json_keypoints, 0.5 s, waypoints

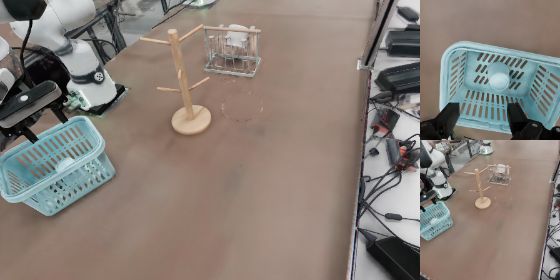R 234 -328 228, -20 7 -98, -28 -96 -1, 63. Camera 840 -536 643, -36 56 -75, 90 41 -12
{"arm": {"points": [258.1, -336.1, 345.7, 245.6, -287.7, 228.9, 222.2, -367.8, 228.0]}}

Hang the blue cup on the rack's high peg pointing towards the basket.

{"arm": {"points": [223.2, -356.5, 219.2, 210.5, -309.6, 101.8, 188.0, -389.9, 101.8]}}
